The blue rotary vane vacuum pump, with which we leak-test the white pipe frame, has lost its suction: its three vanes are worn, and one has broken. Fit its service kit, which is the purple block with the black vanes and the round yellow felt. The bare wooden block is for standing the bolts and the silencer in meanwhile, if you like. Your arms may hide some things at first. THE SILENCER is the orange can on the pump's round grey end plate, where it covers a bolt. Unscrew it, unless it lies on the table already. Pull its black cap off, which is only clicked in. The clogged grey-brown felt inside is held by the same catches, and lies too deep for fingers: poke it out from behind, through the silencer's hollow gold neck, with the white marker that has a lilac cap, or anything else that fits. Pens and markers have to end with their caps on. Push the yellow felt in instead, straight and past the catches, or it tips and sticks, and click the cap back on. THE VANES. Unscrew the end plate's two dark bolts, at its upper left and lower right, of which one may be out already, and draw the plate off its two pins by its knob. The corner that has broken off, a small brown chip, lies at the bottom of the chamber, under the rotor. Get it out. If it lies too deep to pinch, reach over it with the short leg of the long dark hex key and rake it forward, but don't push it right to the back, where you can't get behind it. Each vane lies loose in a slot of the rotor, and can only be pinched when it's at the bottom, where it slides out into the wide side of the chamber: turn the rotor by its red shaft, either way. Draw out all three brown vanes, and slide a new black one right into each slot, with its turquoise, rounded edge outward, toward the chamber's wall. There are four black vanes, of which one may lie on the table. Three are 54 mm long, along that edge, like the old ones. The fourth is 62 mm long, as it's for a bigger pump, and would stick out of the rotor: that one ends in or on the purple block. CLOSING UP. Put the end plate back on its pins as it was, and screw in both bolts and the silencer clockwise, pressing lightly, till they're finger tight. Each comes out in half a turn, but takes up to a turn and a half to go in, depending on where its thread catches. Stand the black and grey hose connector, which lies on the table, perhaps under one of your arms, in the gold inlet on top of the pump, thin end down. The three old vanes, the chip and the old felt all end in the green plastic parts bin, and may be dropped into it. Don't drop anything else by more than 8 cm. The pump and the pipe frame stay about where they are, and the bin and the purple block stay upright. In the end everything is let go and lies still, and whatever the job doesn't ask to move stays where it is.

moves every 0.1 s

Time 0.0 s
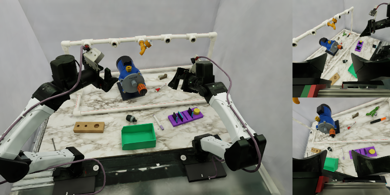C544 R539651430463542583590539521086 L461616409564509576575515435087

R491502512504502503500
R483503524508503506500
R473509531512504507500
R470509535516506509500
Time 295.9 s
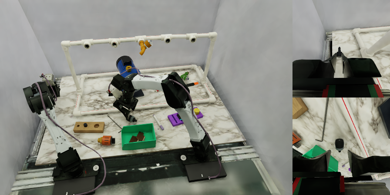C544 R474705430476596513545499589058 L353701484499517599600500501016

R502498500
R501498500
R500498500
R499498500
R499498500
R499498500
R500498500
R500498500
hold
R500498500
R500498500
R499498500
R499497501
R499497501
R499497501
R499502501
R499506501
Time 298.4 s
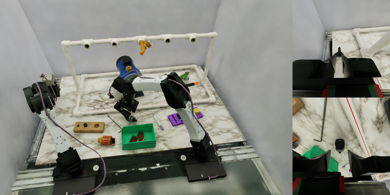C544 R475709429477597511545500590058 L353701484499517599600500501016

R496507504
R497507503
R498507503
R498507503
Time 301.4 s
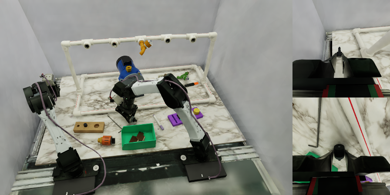C544 R474718430476596512545500589037 L353701484499517599600500501016

R500500500500500500464
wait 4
R500485500 L509496489501498496490
R500470500 L518491479502496492490
R501466499 L520490477502495491490
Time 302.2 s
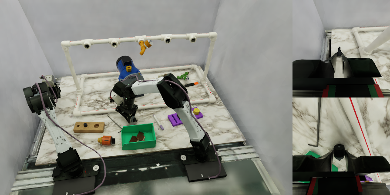C544 R474717430477597511545500589037 L356702480497518598600496503016

R509457501502502501490 L524482476505494489490
R518452501503503503490 L527479478507493488490
R527445501503505503490 L536483473506493485490
R524449502504504504490 L528487480505495488490
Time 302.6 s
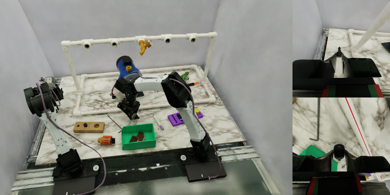C544 R479709431477597512547500588037 L364697472494515599598485508016

R529457501504505504490 L527485482506495487490
R537469499504506503490 L527486482506494486490
R546476498503507503490 L533489476505494484490
R535475502505506505490 L529490481505495487490
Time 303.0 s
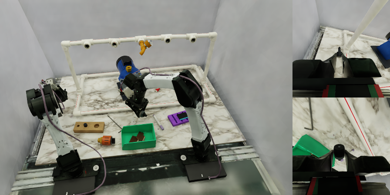C544 R491704429478597513553500585037 L373693466492512599595472512016

R530470507507506507490 L528487483506495487490
R529470507508506508490 L527489483506494485490
R536472505507506507490 L533492479505494483490
R530475505506505506490 L527492483505495486490
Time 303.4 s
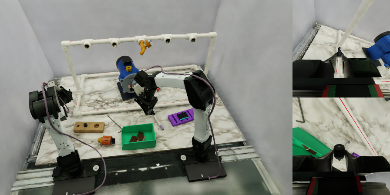C544 R503699430476595518559499581037 L382690461490509599591460513016

R529474505507505507490 L527491484506495486490
R530475504507505507490 L527492484506495485490
R538476502506506506490 L533495481505495482490
R531476504506505506490 L527495485505496485490
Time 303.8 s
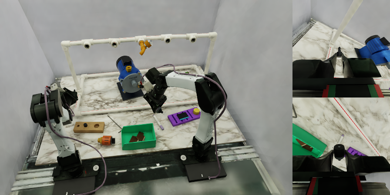C544 R514695431474594523565499576037 L392687457489506599584447513016

R530475504507504506490 L525493486505496485490
R532478500506503505490 L525495486505495484490
R539479499505505505490 L531497483505496483490
R532480500505504504490 L526497486504496486490
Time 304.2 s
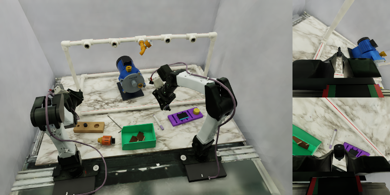C544 R526691433473591530570498571037 L402684453488503599576436511016

R532480499504504504490 L524496487504496485490
R534482497504503504490 L524496487504495484490
R541482495503504504490 L530498485504496482490
R535483495503503503490 L524501487503496485490
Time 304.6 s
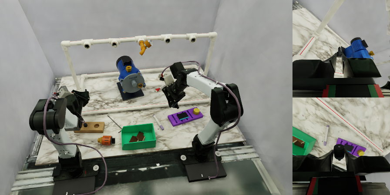C544 R536688434472590534575498566037 L411681451488501599568427509016

R532482494503502504490 L522501488503495485490
R532483494503502504490 L522501489503495484490
R538483493503503504490 L529500487503496482490
R532484494503502503490 L522500489503496485490
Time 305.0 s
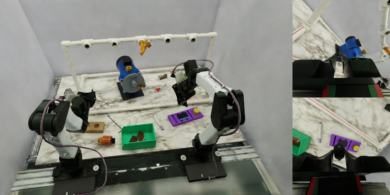C544 R550683434473588540581499559037 L423680448488499599555417506016

R515488492502499502490 L522500489503495484490
R501492492501496502490 L525500489503495482490
R495493493501496502490 L530502488502496482490
R495493495501497502490 L532504489502497480490
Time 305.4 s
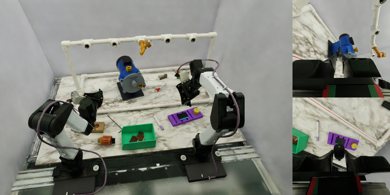C544 R553683433472587540581499559037 L433677446489496599543410502016

R495493495501498502490 L530505490501496479490
R496493495 L528506492501495480490
R497493496 L531507495501496480490
R498494498 L532503498501495480490
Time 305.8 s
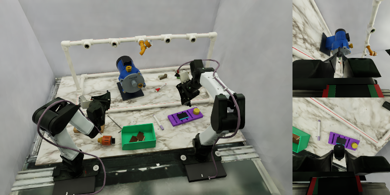C544 R553682432470587540580500560037 L446677442489497599523403500016

R499496499 L531500500502496480490
R499498501 L534499500502496480490
R499499502 L534502500501496479490
R499498502 L534505501500497481490
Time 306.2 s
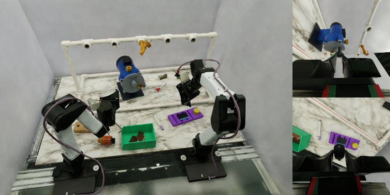C544 R552681432470587540580500560037 L459674441489496599503400496016

R500498502 L531506508500498482490
R500498502 L524509515499498484490
R500498502 L521511519498498487490
R500498502 L514513513497499492490
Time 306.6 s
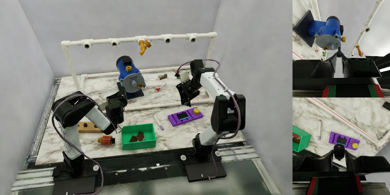C544 R552681432470587540580500560037 L467671445487494599484402492016

R500498502 L507515512496499497490
R500499502 L500518513495499501490
L498519516495499503490
L498520516495500504490
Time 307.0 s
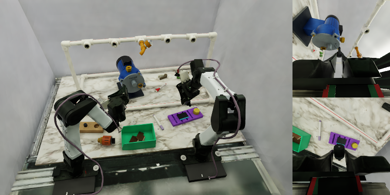C544 R552681432470587540580500560037 L467670448485494599480403491016

L499520515495500505490
L501520513495501505490
L502519513495502504490
L502519513495502505490
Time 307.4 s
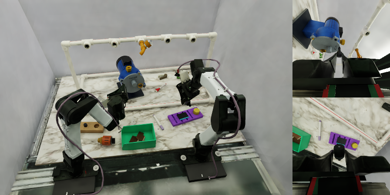C544 R552681432470587540580500560037 L466671451484494599480403491016

L502519511495502505490
L504519508495502505490
L505520506494502505490
L504519505494502505490
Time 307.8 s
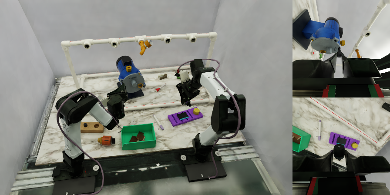C544 R552681432470587540580500560037 L466671452485494599480402491016

L504519505495502505490
L504518505495502504490
L503516504496501504490
L502511502497501503490
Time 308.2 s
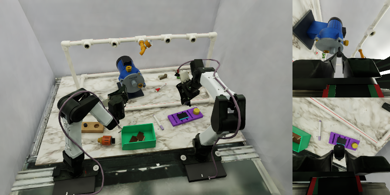C544 R552681432470587540580500560037 L467675453486497599483402495016

L501505501
hold
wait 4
L497498505501500500490
L496497508502501500490
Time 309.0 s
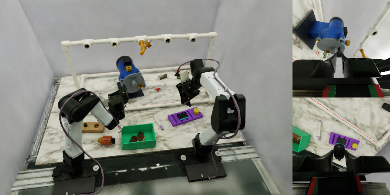C544 R552681432470587540580500560037 L467676453487498599484401496016

L495496510503502500490
L498496508503502500490
L500494507503502500490
L501492507504502499490
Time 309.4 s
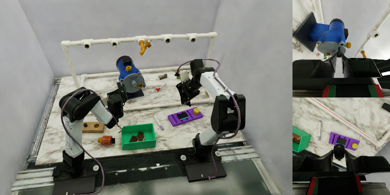C544 R552681432470586540580500560037 L465677457487498599485401496016

L500491507504502499490
L499493507503501499490
L500493504
L501493502
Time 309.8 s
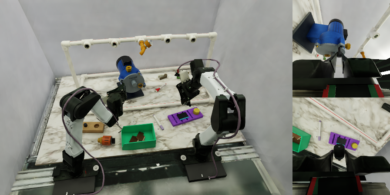C544 R552681432470586540580500560037 L464676459488497599484401495016

L501495500
L501496499
L501496499
L501496499
L501496499
L500496499
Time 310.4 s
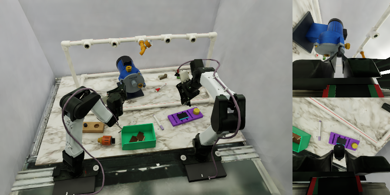C544 R552681432470586540580500560037 L464675459488496599484401494016

L500497499
hold
hold
hold
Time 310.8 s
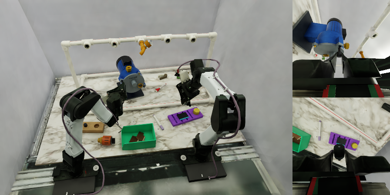C544 R552681432470586540580500560037 L465675459488495599484402493016

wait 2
L500501502
L500501504
L500500504
L500501504
L500500503
L500501503
L500501502
L500501503
